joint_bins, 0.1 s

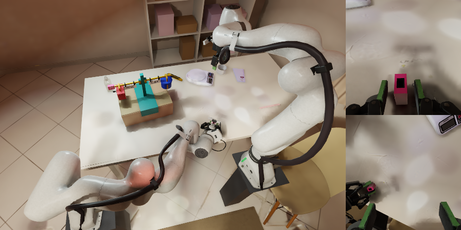R joints 10 -5 -1 -117 0 112 -24, 521 -395 336, 0 0 -100, 57 -82 0, 85. L joints 67 -95 -115 -73 -5 178 -82, 307 -342 20, 72 -55 -43, -61 -80 -1, 38. Camera -306 84 1084, 57 -13 -81, -23 -97 0

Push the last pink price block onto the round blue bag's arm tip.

128 128 128 128 128 128 128 254 127 128 128 127 128 128 128 0
